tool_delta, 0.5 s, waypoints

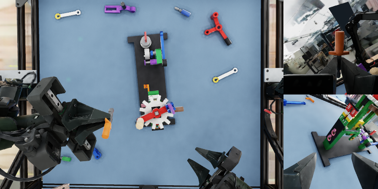R 146 548 -199, -75 40 52, 31 -49 82, 49. L -79 333 -52, 98 -17 14, 22 61 -76, 5. Camera 697, -3 100 -2, 100 3 0

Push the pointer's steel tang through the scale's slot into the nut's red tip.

R500500500 L531500491503510496495
